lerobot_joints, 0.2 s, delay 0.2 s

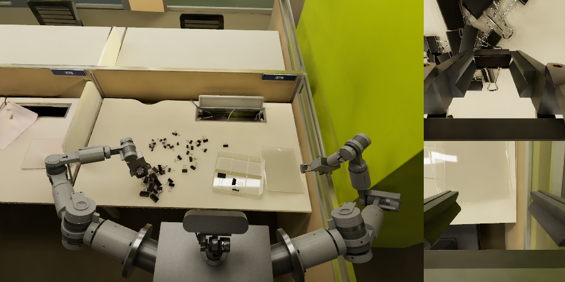R joints 128 -43 -79 -114 65 134 43, 402 -478 272, 24 3 -97, -4 -100 -4, 74. L joints 32 41 -14 -98 -71 74 85, 447 424 74, 0 1 -100, -49 87 1, 39. Camera -178 8 1437, 54 1 -84, 4 -100 1
{"right_j1.pos": 128.4, "right_j2.pos": -42.9, "right_j3.pos": -78.6, "right_j4.pos": -114.3, "right_j5.pos": 65.4, "right_j6.pos": 134.4, "right_j7.pos": 42.7, "right_grip.pos": 100, "left_j1.pos": 32.5, "left_j2.pos": 41.3, "left_j3.pos": -13.5, "left_j4.pos": -97.7, "left_j5.pos": -71.1, "left_j6.pos": 74.2, "left_j7.pos": 85.1, "left_grip.pos": 53}

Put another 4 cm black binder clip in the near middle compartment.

{"right_j1.pos": 128.4, "right_j2.pos": -42.9, "right_j3.pos": -78.6, "right_j4.pos": -114.3, "right_j5.pos": 65.4, "right_j6.pos": 134.4, "right_j7.pos": 42.7, "right_grip.pos": 100, "left_j1.pos": 31.1, "left_j2.pos": 40.3, "left_j3.pos": -14.5, "left_j4.pos": -99.1, "left_j5.pos": -72.5, "left_j6.pos": 75.8, "left_j7.pos": 84.9, "left_grip.pos": 40}
